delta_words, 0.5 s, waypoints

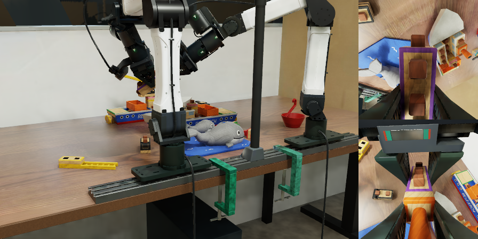R -37 140 1189, -81 58 12, -8 -31 95, 31. L -91 170 1194, 36 87 33, -9 -32 94, 31. Camera 379, 0 24 97, 100 0 0

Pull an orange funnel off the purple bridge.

R right 2 up 28 near 1 tipaway 1 tipleft 5 close 11 L left 25 down 16 near 2 tipnear 2 ccw 3 tipleft 3 close 12
